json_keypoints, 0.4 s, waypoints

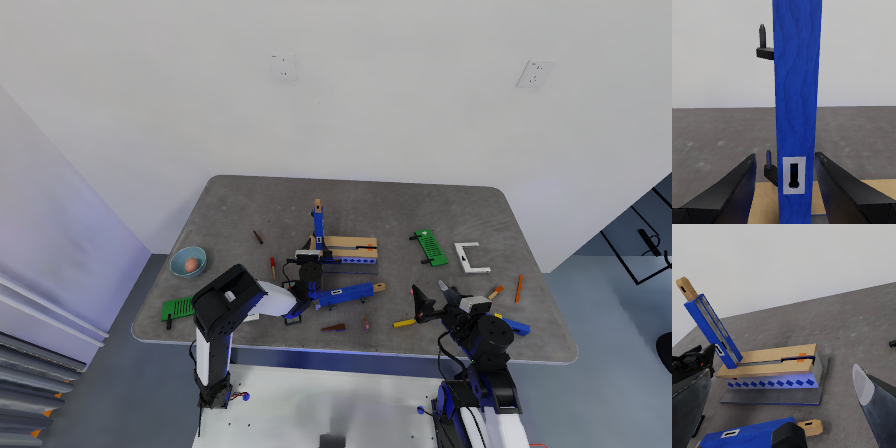R 226 -226 259, 90 41 -18, 32 -87 -39, 89. L 421 79 157, 100 2 -7, 2 -100 1, 37. Camera -105 -5 890, 64 3 -77, 5 -100 1
{"right": {"points": [118.7, -274.8, 280.7, 209.0, -178.9, 280.1, 243.3, -273.0, 238.0]}, "left": {"points": [301.2, 76.3, 165.0, 421.6, 50.4, 157.0, 420.3, 107.6, 156.5]}}

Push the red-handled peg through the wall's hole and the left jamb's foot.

{"right": {"points": [118.7, -274.8, 280.8, 209.0, -178.9, 280.1, 243.3, -273.0, 238.1]}, "left": {"points": [275.8, 148.1, 144.5, 384.0, 143.9, 88.0, 375.6, 188.4, 86.7]}}
